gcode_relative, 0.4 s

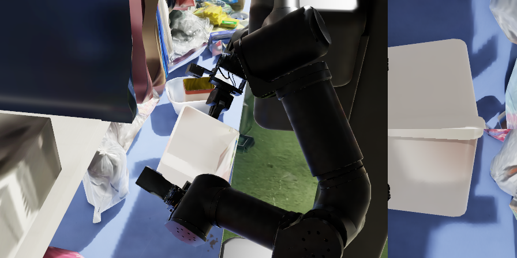R 172 -160 71, 28 73 -62, 36 -68 -64, 0. L 189 112 69, 17 -77 -62, -46 -61 64, 0. Camera 44 969 957, 12 -78 -61, -99 -15 0

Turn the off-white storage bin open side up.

T1 G91 G1 X-1.2 Y-0.2 Z-17.4 A2.1 B12.7 C-5.9 S0.0
T2 G91 G1 X-1.9 Y-1.7 Z-16.5 A-0.3 B12.7 C6.0 S0.0
